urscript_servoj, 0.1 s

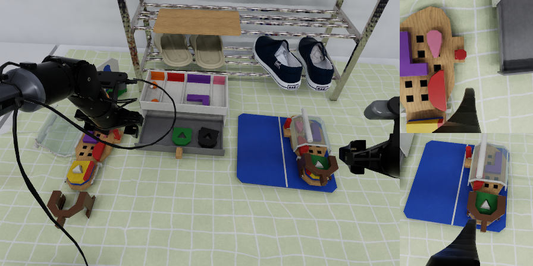R joints 4 55 -41 1 39 0, 270 -277 201, 65 6 -76, 8 -100 0, 65. L joints -14 96 -68 -2 47 -7, 370 214 106, 29 -9 -95, -10 -99 6, 67. Camera -20 18 579, 64 1 -77, 5 -100 2
servoj([0.0740, 0.9535, -0.7192, 0.0258, 0.6795, -0.0085]) # right
rq_move(90) # right
servoj([-0.2373, 1.6766, -1.1829, -0.0302, 0.8251, -0.1154]) # left
rq_move(84) # left

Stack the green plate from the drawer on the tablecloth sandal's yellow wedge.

rq_move(87) # right
servoj([-0.4192, 1.8728, -1.4181, 0.0656, 0.9267, -0.3698]) # left
rq_move(94) # left
